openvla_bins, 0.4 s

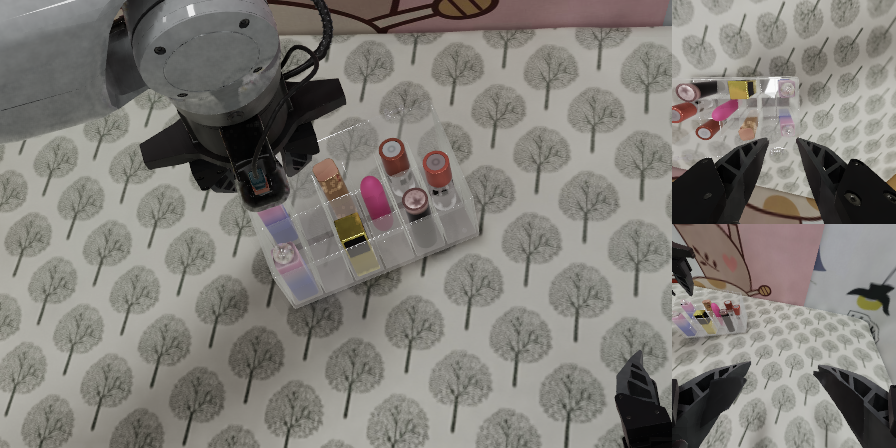R 236 88 564, 4 -45 89, 96 -21 -16, 79. L -58 -41 727, 8 36 93, -95 32 -3, 33. Camera 713, -21 -44 -87

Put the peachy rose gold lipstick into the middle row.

128 128 128 128 128 128 255 146 119 125 130 130 109 111
